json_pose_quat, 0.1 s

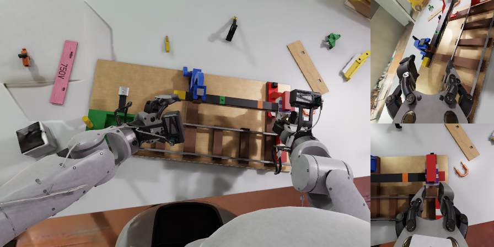R 356 -192 102, 70 -8 -71, -13 -99 -1, 30. L 364 107 126, 52 -78 -35, -79 -29 -54, 71. Camera 155 195 868, 23 -14 -96, -3 -99 14
{"right": {"position": [0.356, -0.192, 0.102], "rotation": [0.020, 0.923, -0.060, 0.379], "gripper": 0.030}, "left": {"position": [0.364, 0.107, 0.126], "rotation": [0.107, 0.572, -0.588, 0.562], "gripper": 0.071}}

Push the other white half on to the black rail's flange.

{"right": {"position": [0.357, -0.192, 0.102], "rotation": [0.019, 0.924, -0.061, 0.378], "gripper": 0.026}, "left": {"rotation": [0.107, 0.573, -0.588, 0.561]}}
